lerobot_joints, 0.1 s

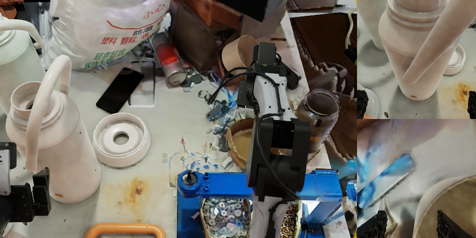R joints -7 131 110 -44 2 5, 542 -262 56, 41 -9 -91, -23 -97 0, 49. L joints 43 39 66 -66 34 25, 190 236 307, 85 2 -53, 2 -100 -1, 94. Camera -95 -45 886, 57 0 -82, 0 -100 0
{"right_j1.pos": -6.8, "right_j2.pos": 131.5, "right_j3.pos": 110.3, "right_j4.pos": -44.0, "right_j5.pos": 2.2, "right_j6.pos": 5.3, "right_grip.pos": 52, "left_j1.pos": 42.8, "left_j2.pos": 38.8, "left_j3.pos": 65.8, "left_j4.pos": -66.0, "left_j5.pos": 34.2, "left_j6.pos": 25.0, "left_grip.pos": 100}

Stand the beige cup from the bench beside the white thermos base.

{"right_j1.pos": -6.7, "right_j2.pos": 131.9, "right_j3.pos": 110.2, "right_j4.pos": -44.3, "right_j5.pos": 2.5, "right_j6.pos": 5.5, "right_grip.pos": 51, "left_j1.pos": 42.8, "left_j2.pos": 38.8, "left_j3.pos": 65.8, "left_j4.pos": -66.0, "left_j5.pos": 34.2, "left_j6.pos": 25.0, "left_grip.pos": 100}
